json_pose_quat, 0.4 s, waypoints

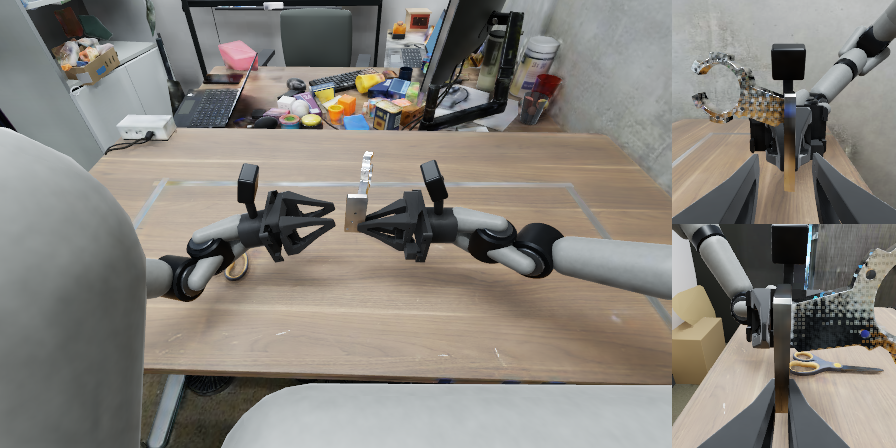R 422 18 163, 0 100 0, 100 0 1, 8. L 425 76 181, 1 -97 25, -100 -1 1, 33. Base. Camera 62 60 535, 70 0 -72, 1 -100 0
{"right": {"position": [0.422, 0.018, 0.163], "rotation": [0.497, -0.500, -0.502, -0.501], "gripper": 0.008}, "left": {"position": [0.425, 0.076, 0.181], "rotation": [0.557, 0.438, -0.429, 0.561], "gripper": 0.033}, "base": [0.000, 0.000, 0.000]}

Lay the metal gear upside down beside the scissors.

{"right": {"rotation": [0.497, -0.501, -0.502, -0.501], "gripper": 0.000}, "left": {"position": [0.427, 0.048, 0.188], "rotation": [0.560, 0.435, -0.424, 0.563]}}
